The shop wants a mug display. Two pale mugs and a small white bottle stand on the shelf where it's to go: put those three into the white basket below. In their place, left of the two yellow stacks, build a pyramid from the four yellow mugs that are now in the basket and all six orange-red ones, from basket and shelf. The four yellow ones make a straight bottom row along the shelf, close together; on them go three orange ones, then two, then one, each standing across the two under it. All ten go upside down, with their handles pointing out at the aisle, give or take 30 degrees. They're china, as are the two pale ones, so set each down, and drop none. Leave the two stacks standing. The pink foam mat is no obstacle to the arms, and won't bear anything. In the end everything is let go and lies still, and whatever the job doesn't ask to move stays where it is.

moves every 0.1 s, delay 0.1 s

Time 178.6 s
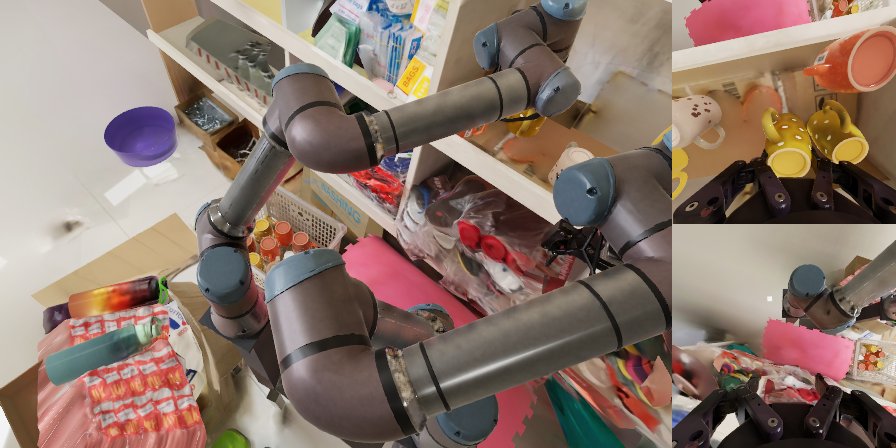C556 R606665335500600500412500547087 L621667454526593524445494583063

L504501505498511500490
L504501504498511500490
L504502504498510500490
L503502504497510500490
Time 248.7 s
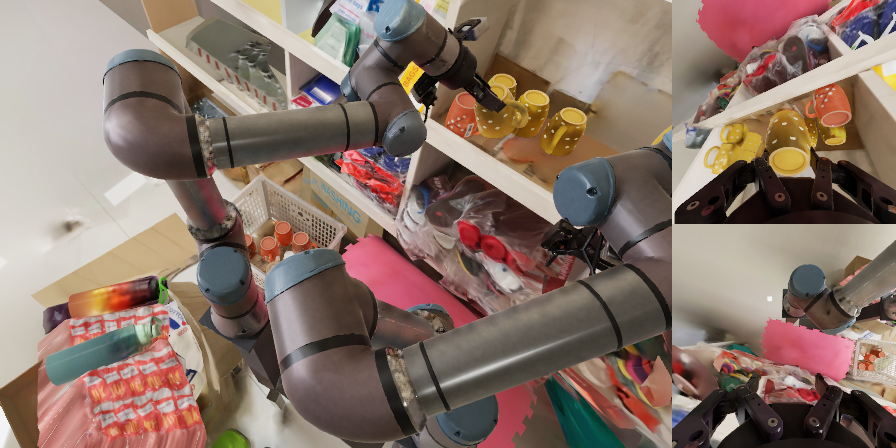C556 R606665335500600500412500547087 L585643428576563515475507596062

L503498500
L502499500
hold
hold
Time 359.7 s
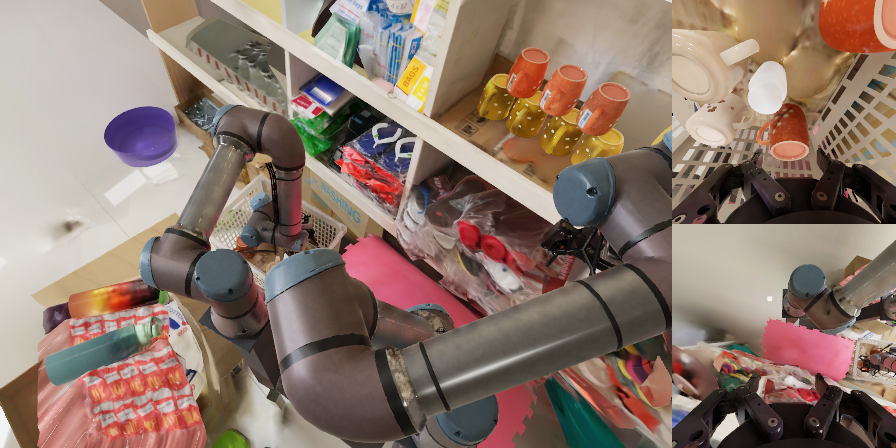C556 R606665335500600500412500547087 L479851449559577475539500592084

L505510497
L503505498
L502502499
hold
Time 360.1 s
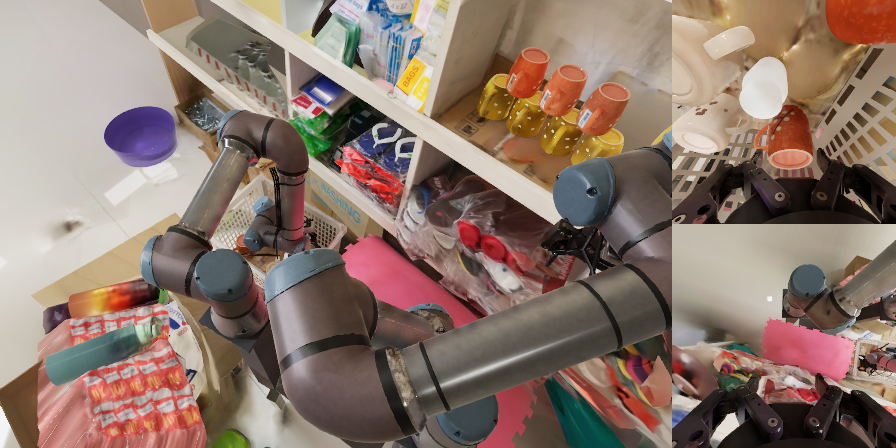C556 R606665335500600500412500547087 L481855449559577475539500592084

hold
hold
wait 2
L499500500500500500460
L499500500500500500460
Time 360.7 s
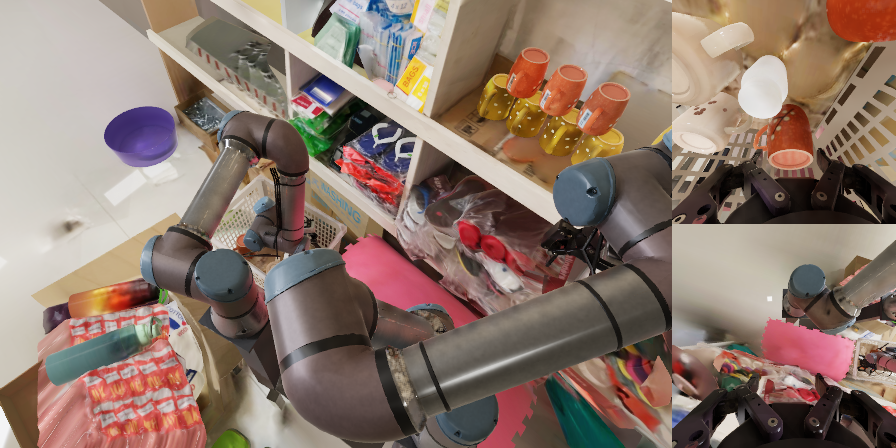C556 R606665335500600500412500547087 L481855448559577474539500592084

L499500500500500500460
L499499500
L500499500500500500460
L500499500500500500460
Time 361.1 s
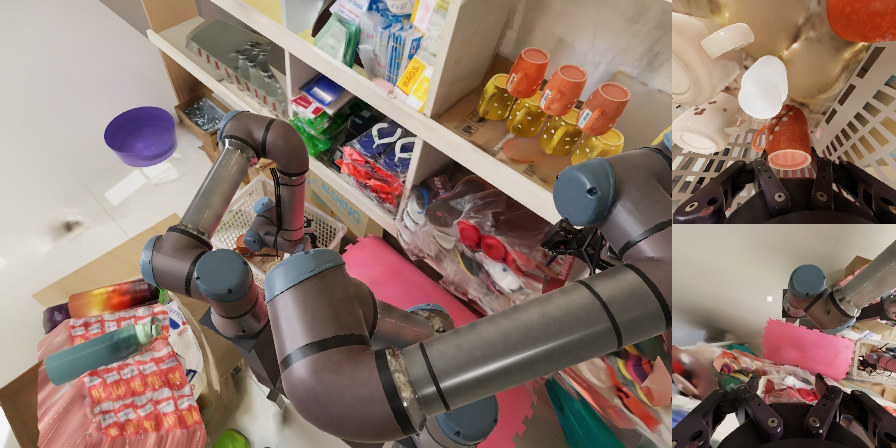C556 R606665335500600500412500547087 L481855448559577474539500592064

L499488500500500500460
L499477500500499501460
L498459500500498502490
L497444500499497503490
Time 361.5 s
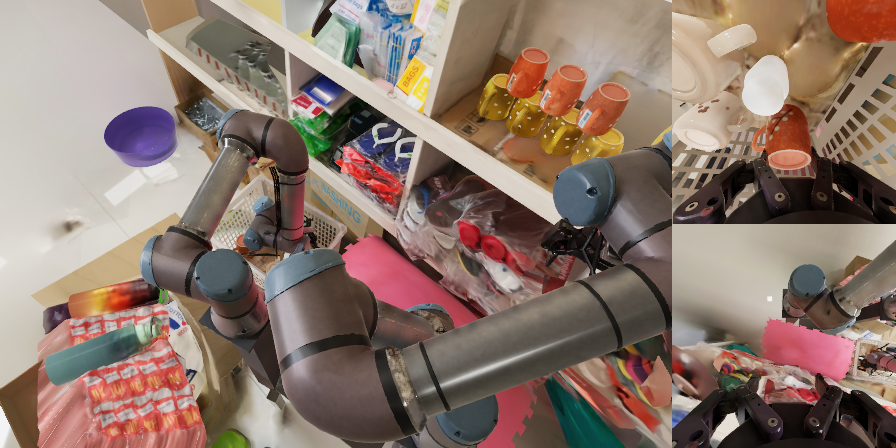C556 R606665335500600500412500547087 L481854448559577474539501592064

L498430499499496505490
L498419498499495506490
L501412499499494507490
L504407499500493507490
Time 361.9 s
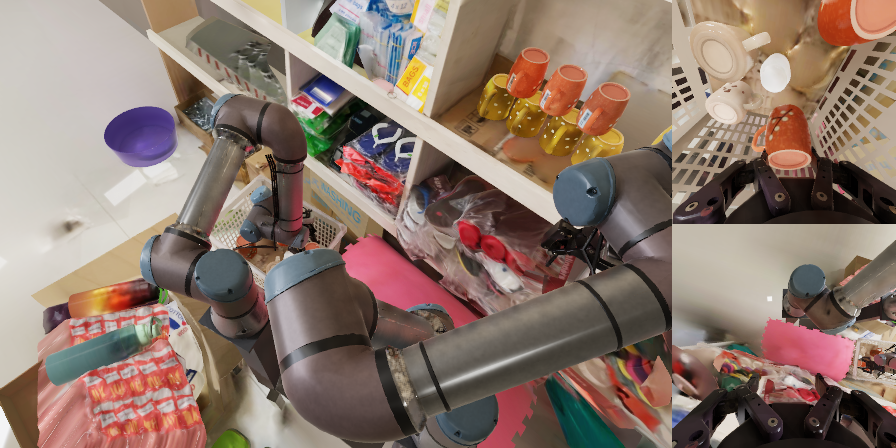C556 R606665335500600500412500547087 L480837448557579476536503593064

L505428500500495505490
L510427502500495505490
L514426504501495505490
L519421507501494505490
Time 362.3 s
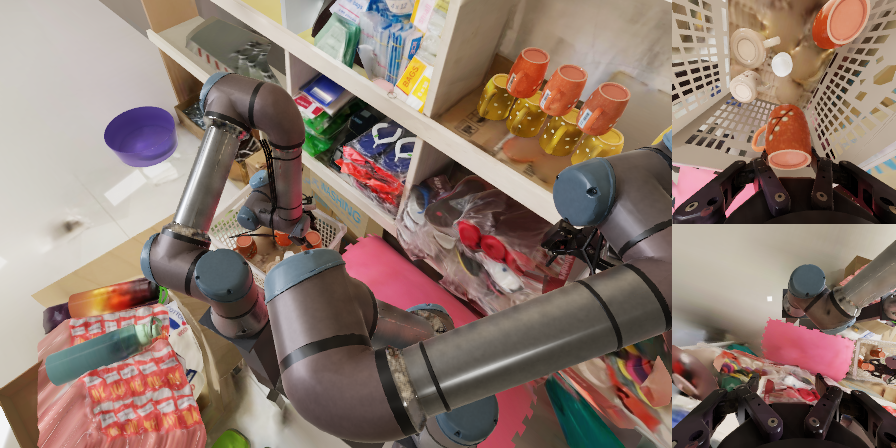C556 R606665335500600500412500547087 L481818448554581478532505595064

L523417509502494505490
L527416510503494504490
L530415510504494503490
L533413510505493502490
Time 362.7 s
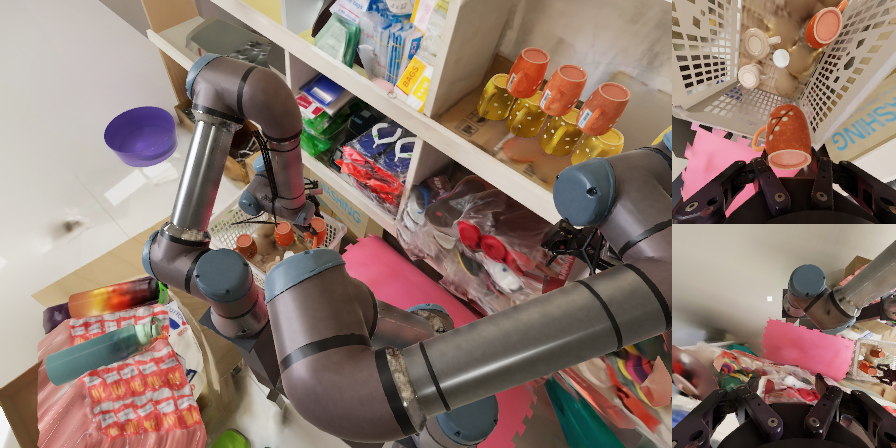C556 R606665335500600500412500547087 L486798451551584482527505596064

L526433508504495501490
L526432507504495501490
L527429507505494500490
L529421507506494499490
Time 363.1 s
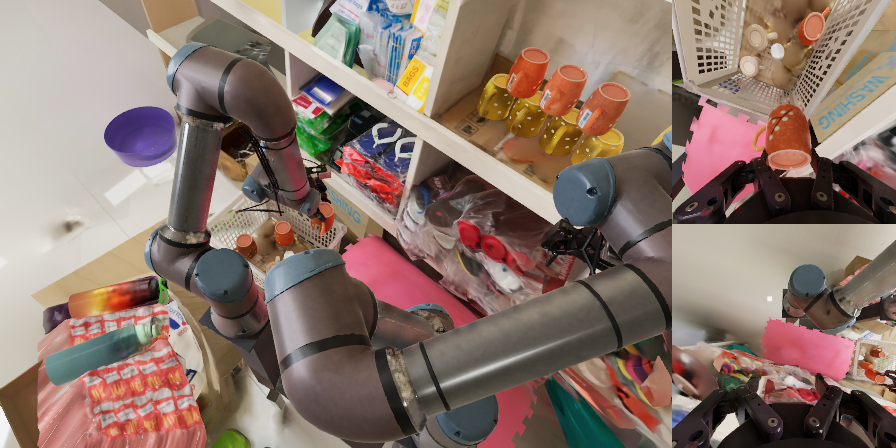C556 R606665335500600500412500547087 L492782453551585487523502597064

L532414506507493498490
L525432504506494498490
L525430503506494497490
L526427502507494496490
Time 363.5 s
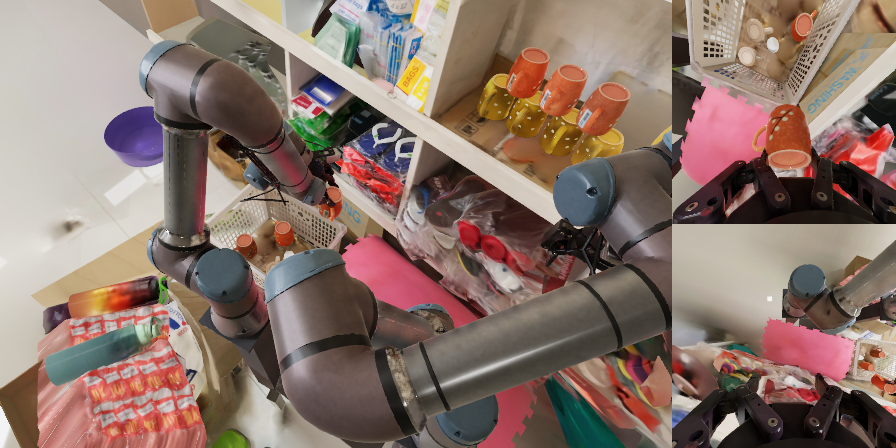C556 R606665335500600500412500547087 L499764455552585493518497598064

L529420501508494495490
L532413499508493493490
L525432498506495494490
L526430497506495494490
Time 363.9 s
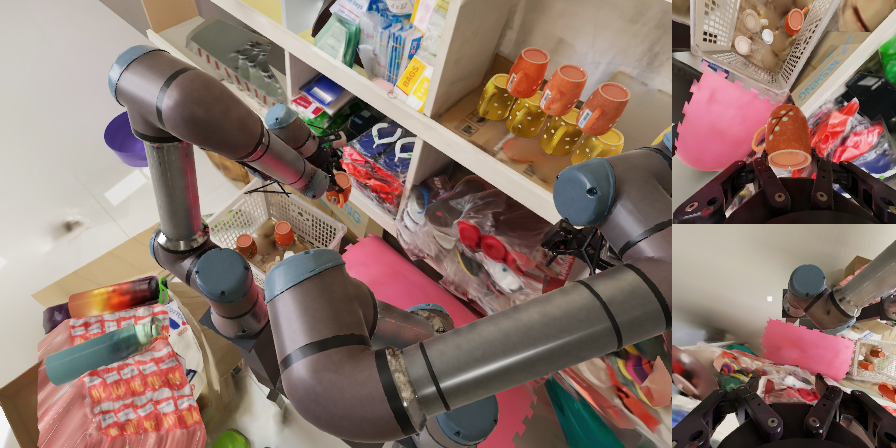C556 R606665335500600500412500547087 L507744455555583502512490599064

L528428494505495493490
L533421493505495492490
L536416489505495491490
L529434491504496493490
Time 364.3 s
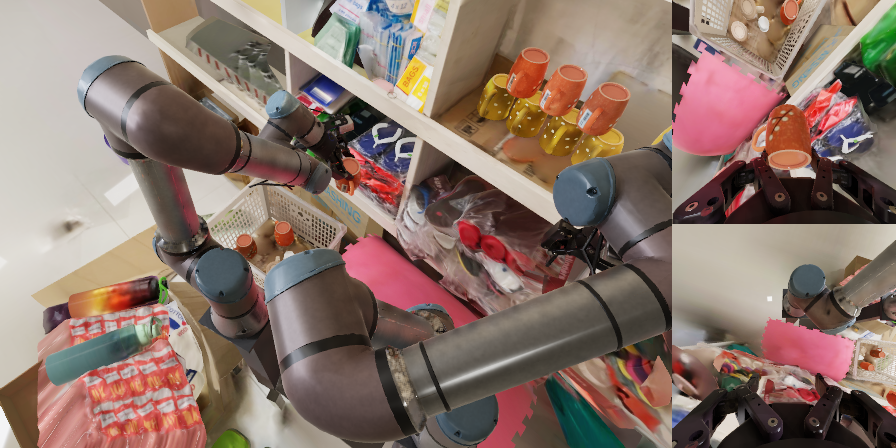C556 R606665335500600500412500547087 L512729454559581507507485599064

L529434489503496492490
L529437488503497492490
L531435486502497492490
L535429483502498490490
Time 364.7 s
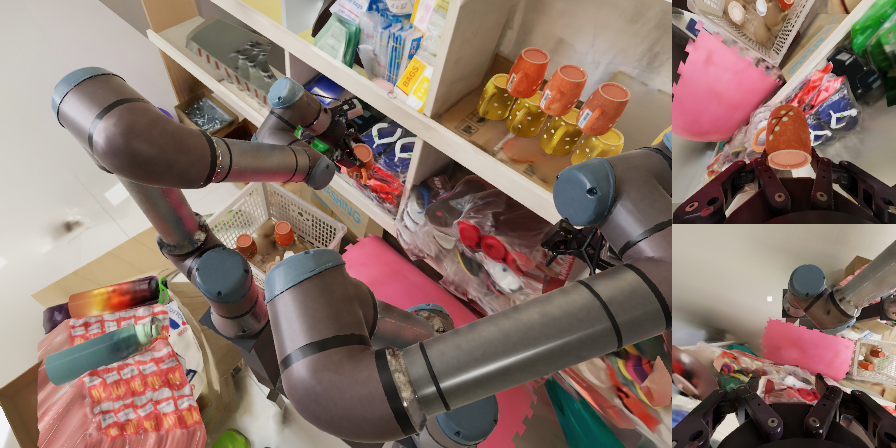C556 R606665335500600500412500547087 L520710452564576513502482598064

L539424480501498490490
L543420477501499489490
L534438482500499491490
L536436480500499490490
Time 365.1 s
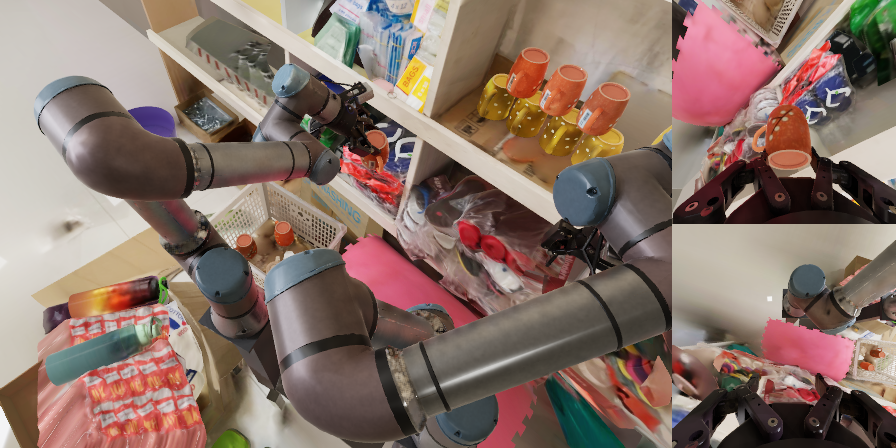C556 R606665335500600500412500547087 L528696448569571515500480598064

L540436479499500490490
L546430476499500489490
L549430476499501489490
L550431476499501489490
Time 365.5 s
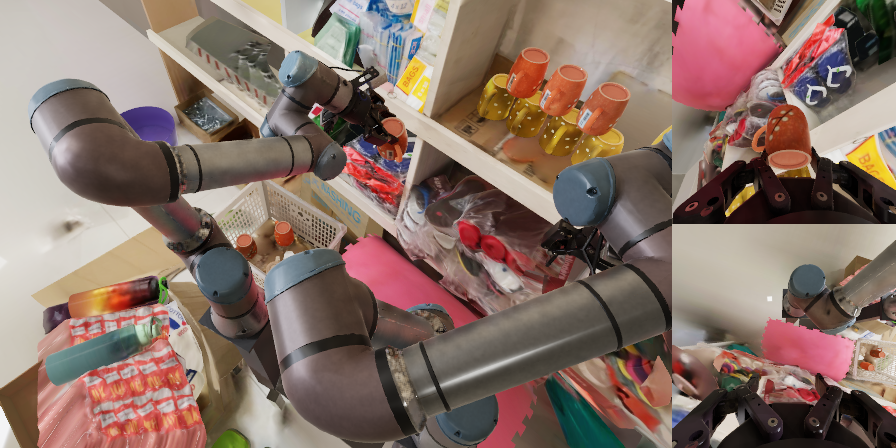C556 R606665335500600500412500547087 L537680443574565515498481598064

L551433477499501489490
L553434478500501489490
L557433480501500488490
L561431481502500487490
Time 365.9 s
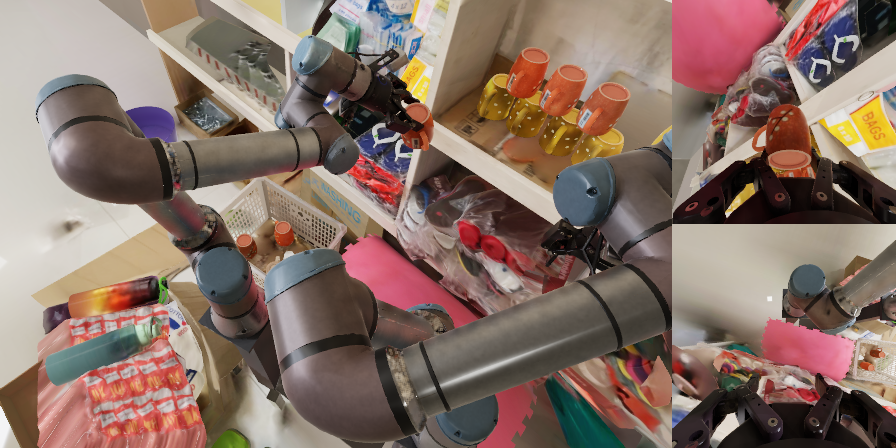C556 R606665335500600500412500547087 L551662437581558514496482598064

L548447486502500490490
L544452489503499490490
L541456492504499490490
L531467495503499492490
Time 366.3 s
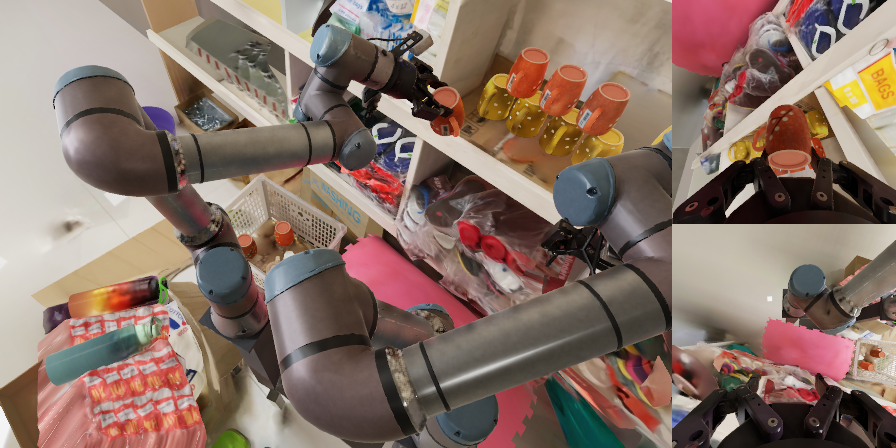C556 R606665335500600500412500547087 L564649434585550515495480598064

L522476496502499495490
L513486498501500497490
L507492499
L504495499
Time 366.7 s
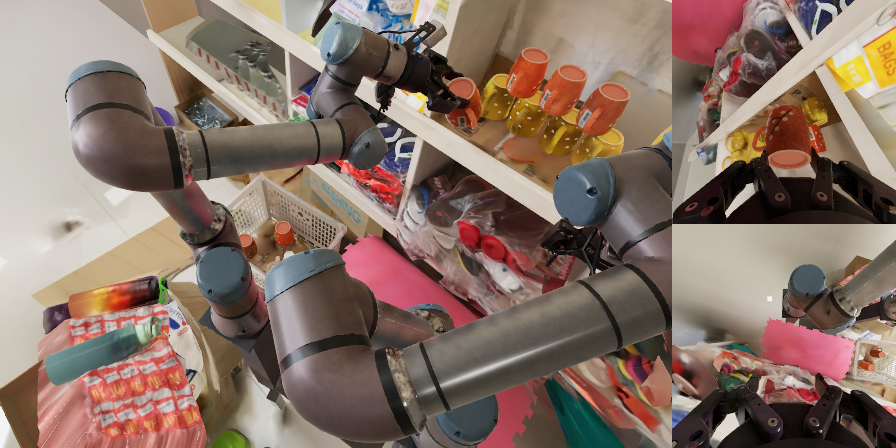C556 R606665335500600500412500547087 L570643433587546516493478597064

L503497500
L502498499
hold
hold
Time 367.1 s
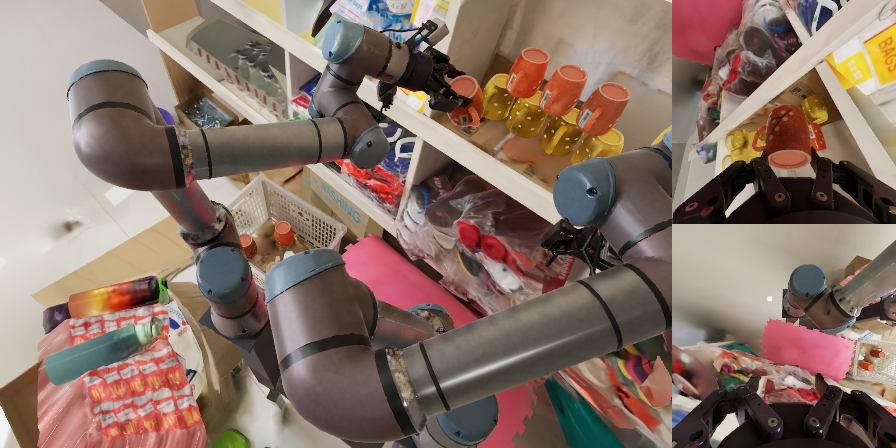C556 R606665335500600500412500547087 L570642433588545516493478597064

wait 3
L506503500499500502490
L525510498497502506490
L551521495494505512490
L578535489491508518490
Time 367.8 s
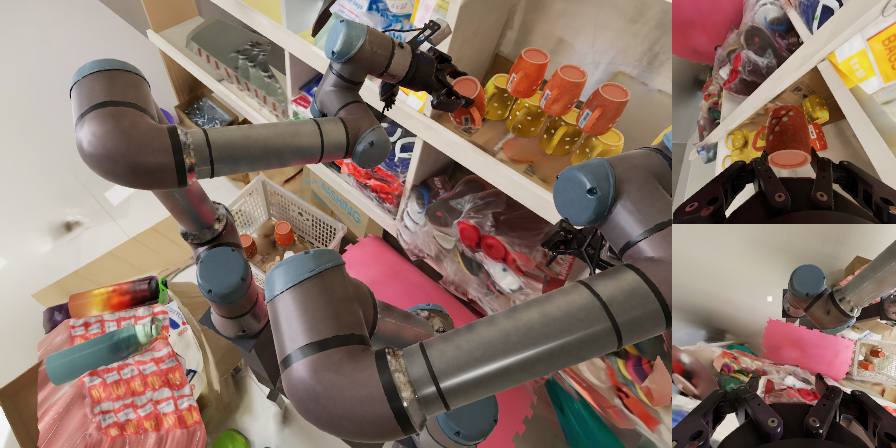C556 R606665335500600500412500547087 L573642433587546515494479598064

L598549482488511524490
L608560475487512527490
L585550479489509522490
L580553475490509522490
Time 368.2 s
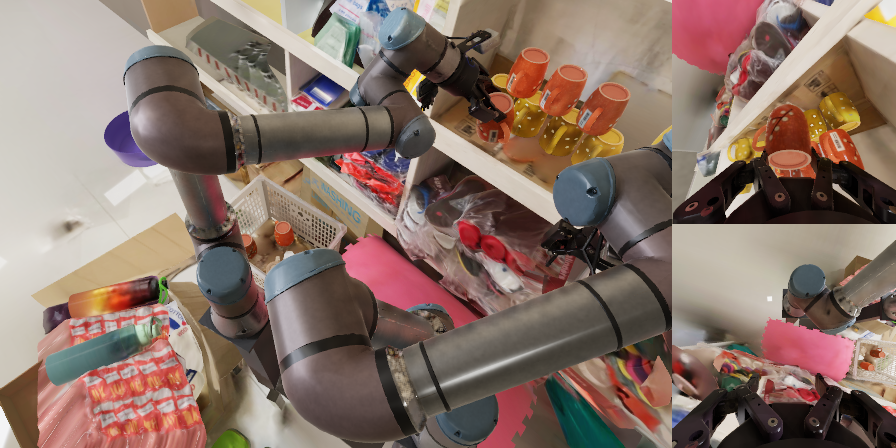C556 R606665335500600500412500547087 L594652430579562504505488599064

L568550475491508520490
L555543478492507517490
L538531483494505512490
L523520490497503507490
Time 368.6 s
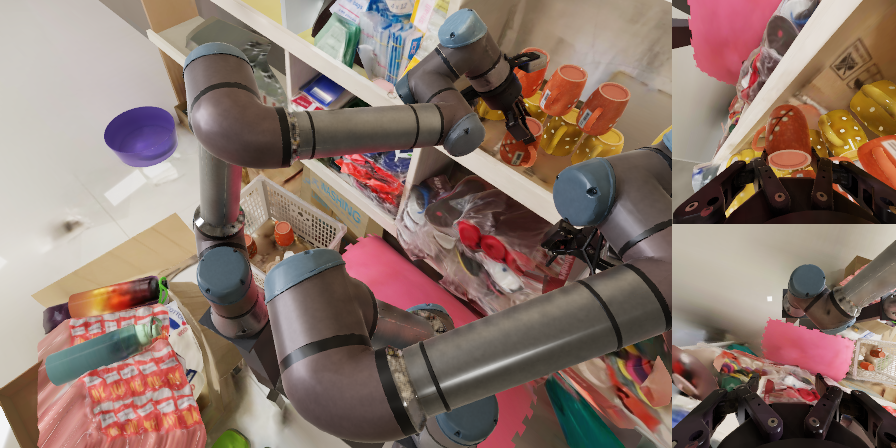C556 R606665335500600500412500547087 L611664424567574493513497599064

L512511494498501504490
L505506497
L502503499
hold
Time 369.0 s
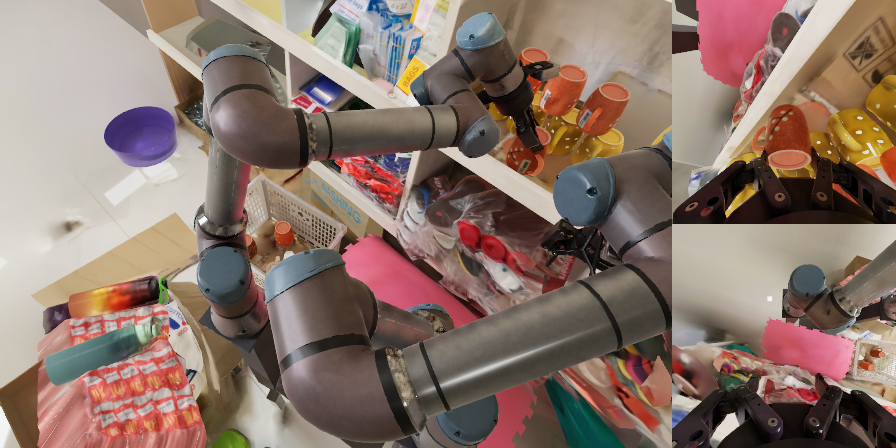C556 R606665335500600500412500547087 L615667422564576491514500599064

hold
hold
hold
hold
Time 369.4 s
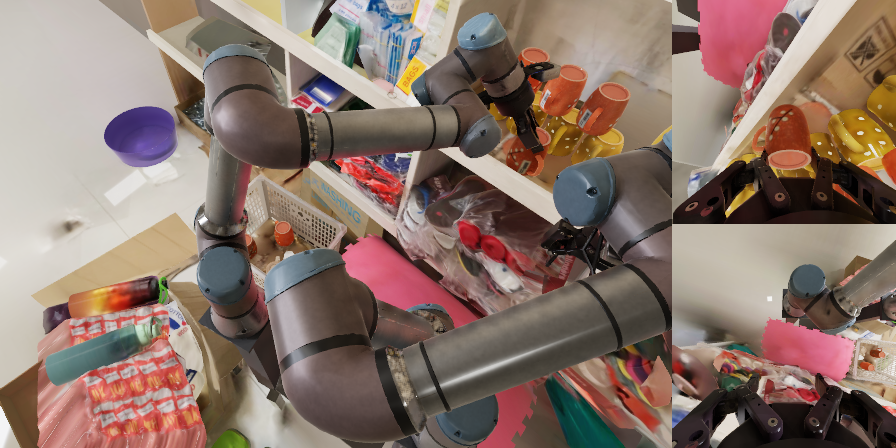C556 R606665335500600500412500547087 L616668422563577491514500599064

L500500500
L500501500
hold
L500502500
L500502500
L500503500
L500503500
L500503500
L500503500
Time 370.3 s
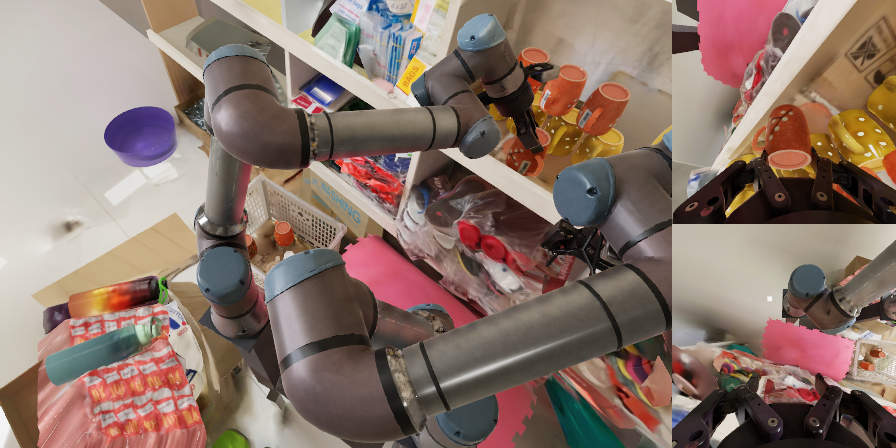C556 R606665335500600500412500547087 L616668422563577491514500599064

L500503500
L500500500
hold
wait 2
L500500500500500500525
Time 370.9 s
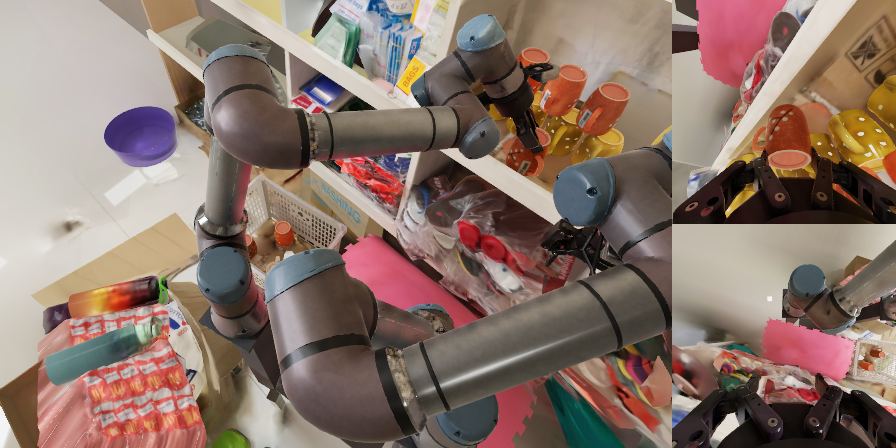C556 R606665335500600500412500547087 L616668422564577491514500599064

L500500500500500500525
L500500500500500500525
L500500500500500500525
L501498500503495498524
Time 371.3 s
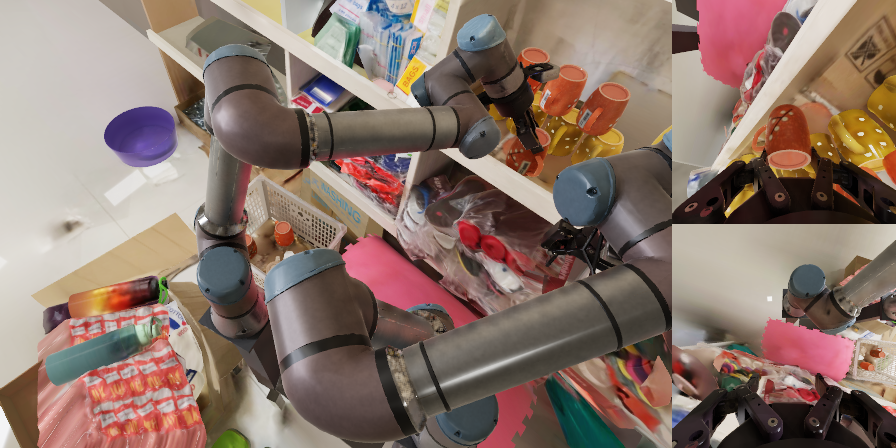C556 R606665335500600500412500547087 L616668422564577491514500599074

L502495500506490496505
L503493500509485494500
L503489500511481492500
L502489501511478490500
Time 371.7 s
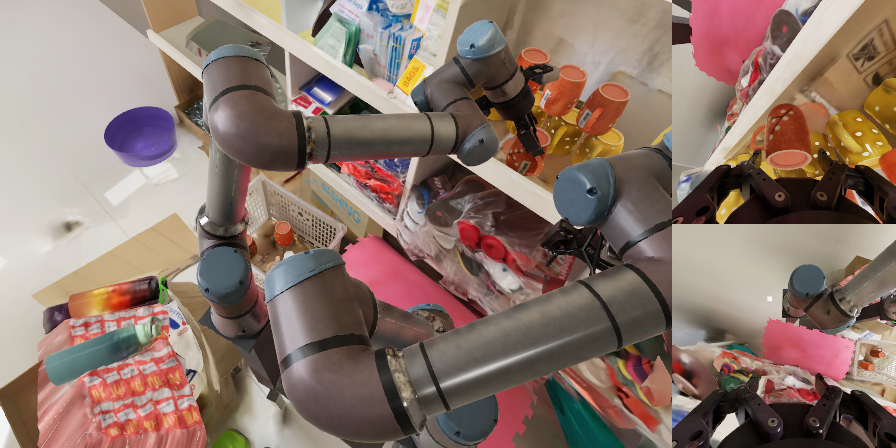C556 R606665335500600500412500547087 L616668423565576498507496600088

L502489501510476489500
L501489501509474488500
L500490502508473487500
L499492502506473485500
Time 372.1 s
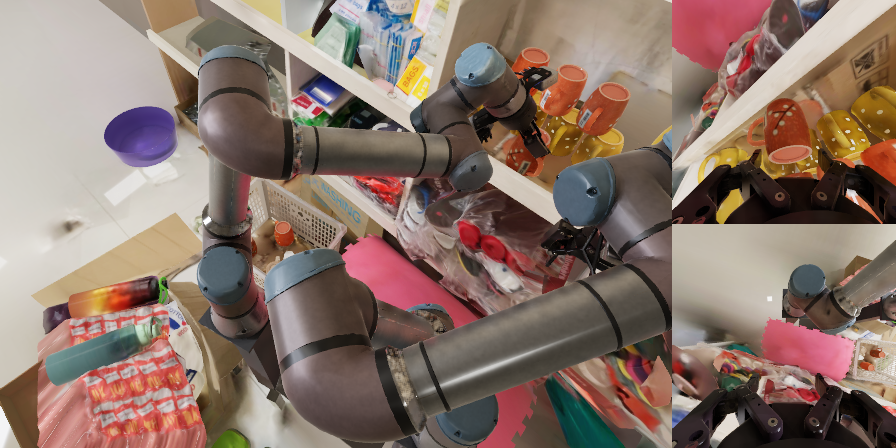C556 R606665335500600500412500547087 L617666423570570518487487598088

L499493502506473484500
L498495503505472483500
L497497503504472483500
L496499503503473483500
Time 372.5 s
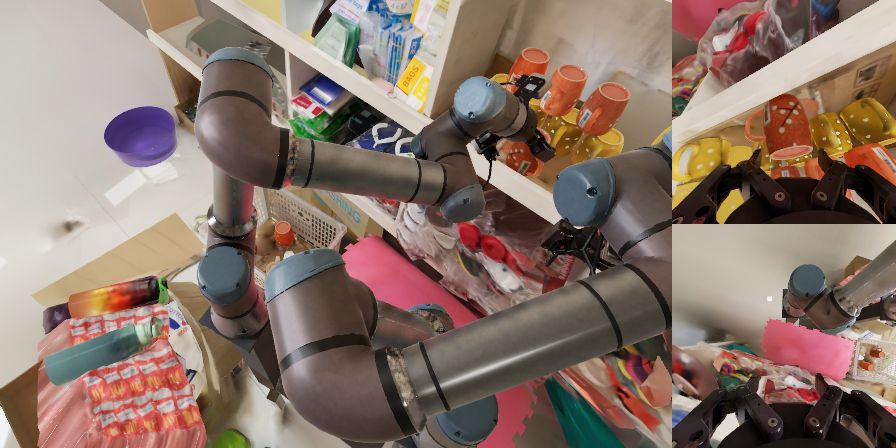C556 R606665335500600500412500547087 L617665424571559538464485592088

L496501503502475484500
L497503502502479486500
L497503502502483488500
L498503502501485490500
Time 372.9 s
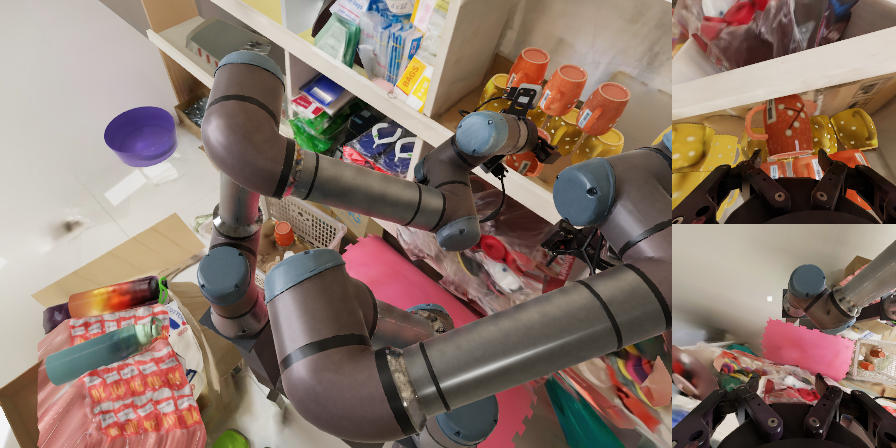C556 R606665335500600500412500547087 L617665424568549554443489582088

L498504501501487491500
L498504501501489492500
L498504501501490493500
L499503501501492494500
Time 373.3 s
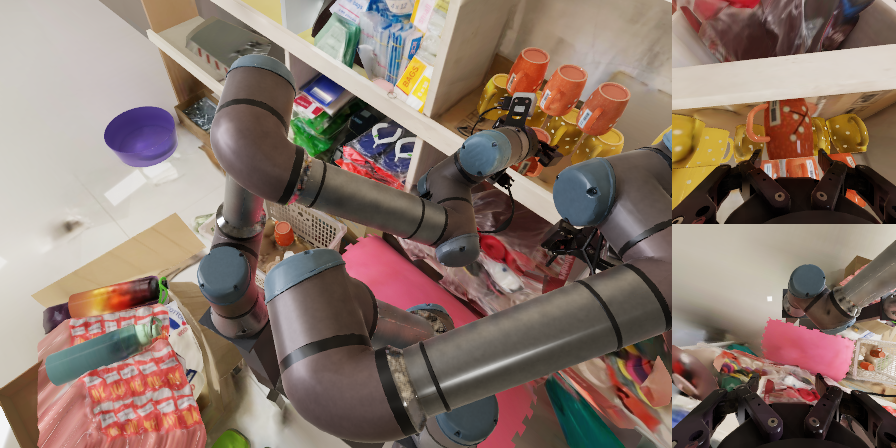C556 R606665335500600500412500547087 L616666425565543562434493574088

L499503501501493495500
L499503501501493495500
L499503501501493495500
L499503501501493495500
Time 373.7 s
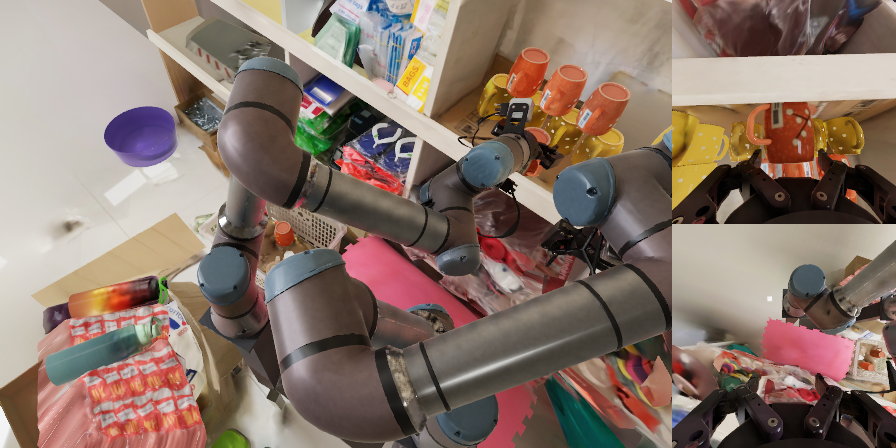C556 R606665335500600500412500547087 L616667425563540567429495570088

L499504500501493495500
L499504500501493495500
L499504500501493495500
L499503500500494495500
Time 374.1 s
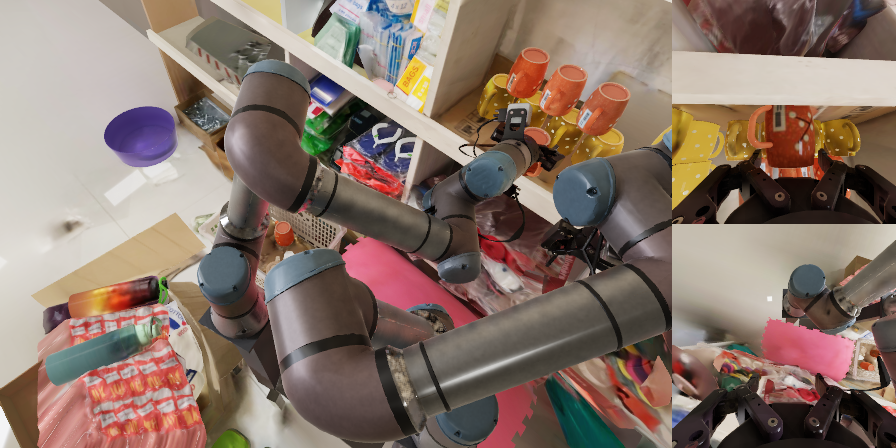C556 R606665335500600500412500547087 L616667425560537571425497566088

L499502500500496496500
L499501500500497498500
hold
hold
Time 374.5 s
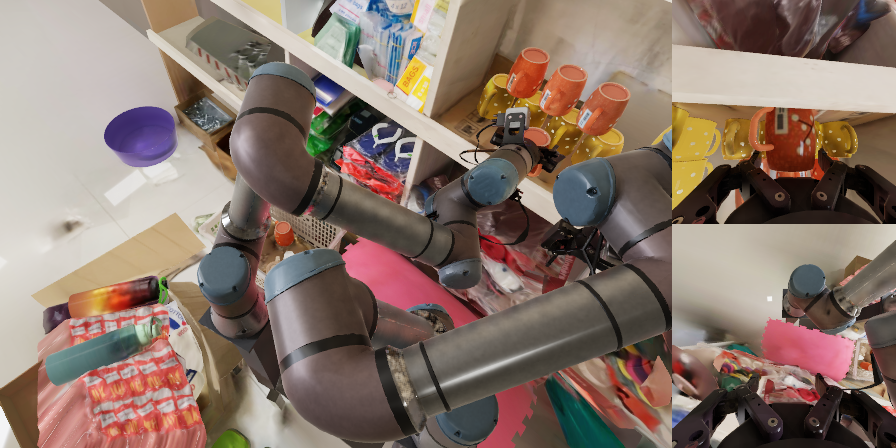C556 R606665335500600500412500547087 L616668425559535573422500562088

hold
hold
hold
hold
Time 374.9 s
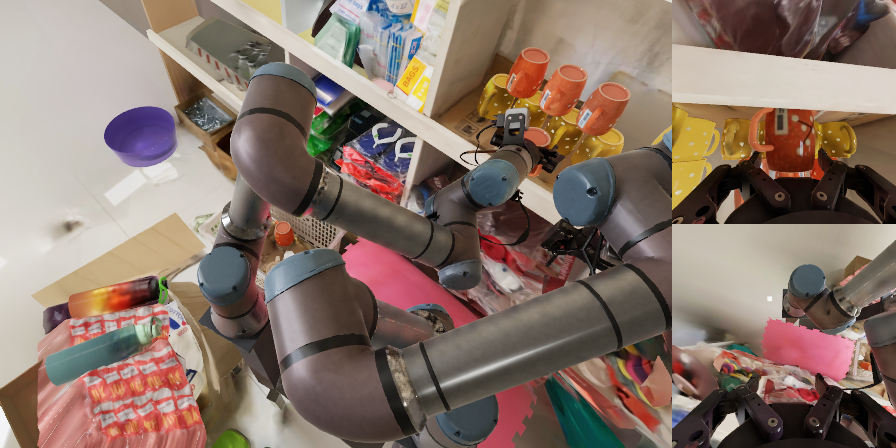C556 R606665335500600500412500547087 L615668425558534574421500562088

L500500500500501500460
L500500500500501500460
L500500500500501500460
hold
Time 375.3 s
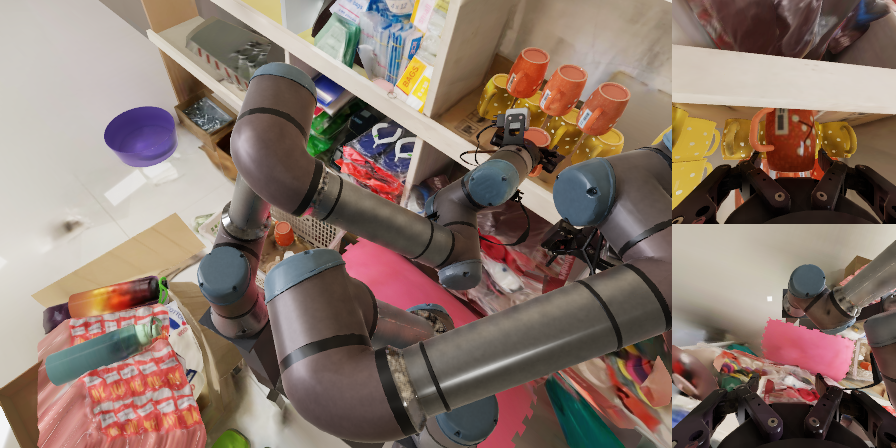C556 R606665335500600500412500547087 L616668425558534574422500562082

L500500501500500500460
L500500501500500500460
L500500501500500500460
L500500501500499500460
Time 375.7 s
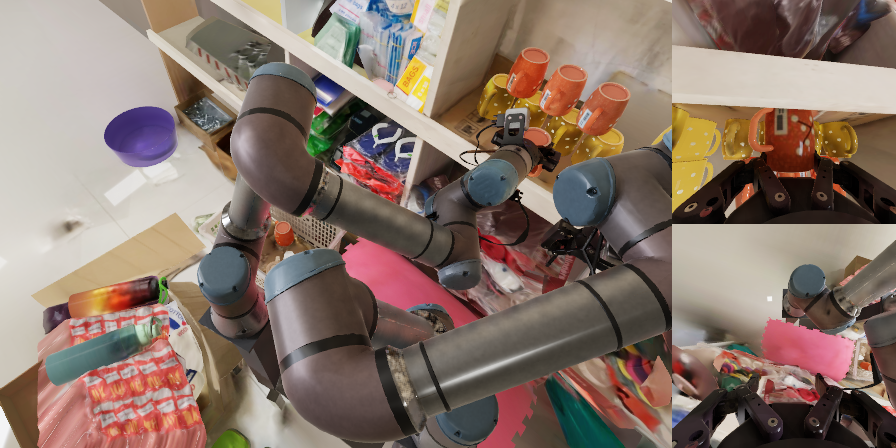C556 R606665335500600500412500547087 L616668425559534573422500563065

hold
hold
hold
hold
hold
